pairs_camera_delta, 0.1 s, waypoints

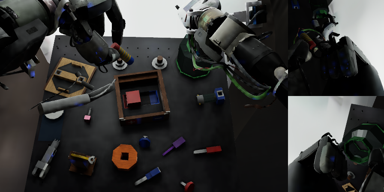R 148 -139 753, -20 51 84, 26 85 -45, 59, tips 39 112 69, 41 28 76, 23 74 2, 36 73 -13, 47 71 -29. L -50 -83 520, 76 42 50, 10 -83 55, 14, tips 35 -90 74, 32 -48 77, 25 -73 17, 41 -70 5, 56 -67 -8. Camera 701, 0 -46 -89

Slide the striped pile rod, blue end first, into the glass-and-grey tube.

R: position x=+0 y=+1 z=+2 rotation rx=+0.7 ry=+0.1 rz=-0.1 grip=-44 thumb thumb_x=+0 thumb_y=+0 thumb_z=+0 | L: position x=+0 y=-1 z=+0 rotation rx=-0.1 ry=+0.0 rz=-0.2 grip=-14 thumb thumb_x=+0 thumb_y=+0 thumb_z=+0 index index_x=+0 index_y=+0 index_z=+0
